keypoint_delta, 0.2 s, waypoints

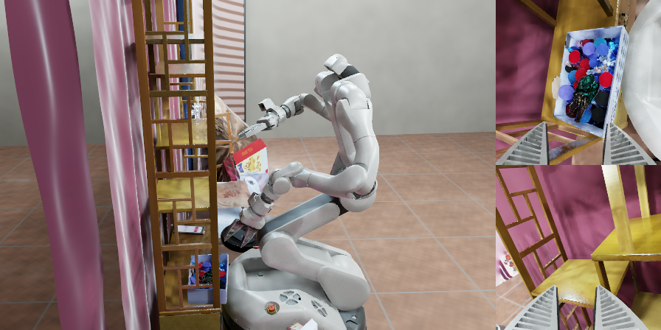R -13 541 1870, -72 26 -65, -58 29 76, 43. L -55 902 1565, -53 84 12, 84 50 20, 66. Camera 1172, 0 34 94, 100 0 0

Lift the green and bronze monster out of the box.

R500500500498500503503497496 L475522505503501486507505504
